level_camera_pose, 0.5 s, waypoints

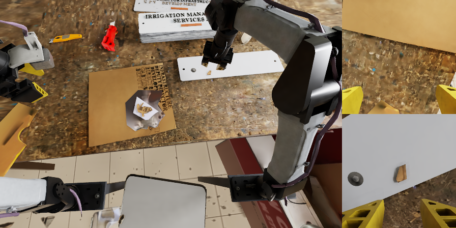R 177 490 403, 4 99 11, 96 -1 -29, 36. L -355 372 236, 22 97 9, 41 -1 -91, 74. Camera 564, 2 93 37, 100 -2 0
R544623351504599511596499471036 L411593309522597509541499409074

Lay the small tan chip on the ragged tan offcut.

R545637352505599510596498471035 L411593309523597509541499409074
